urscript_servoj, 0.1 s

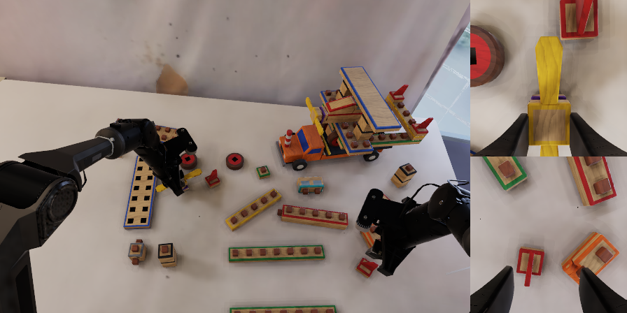R joints -5 92 -54 15 52 -83, 295 -294 106, 14 17 -98, 91 -41 6, 48. L joints -11 121 -84 -16 47 53, 431 175 43, 15 -20 -97, -81 -59 -1, 31. Camera 2 -36 733, 60 8 -79, 13 -99 0
servoj([-0.0922, 1.6005, -0.9352, 0.2633, 0.9066, -1.4546]) # right
rq_move(131) # right
servoj([-0.1883, 2.1102, -1.4606, -0.2746, 0.8121, 0.9216]) # left
rq_move(177) # left

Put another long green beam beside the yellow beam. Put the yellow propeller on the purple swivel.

servoj([-0.1621, 1.5660, -0.8938, 0.3205, 0.9285, -1.4938]) # right
rq_move(128) # right
rq_move(255) # left
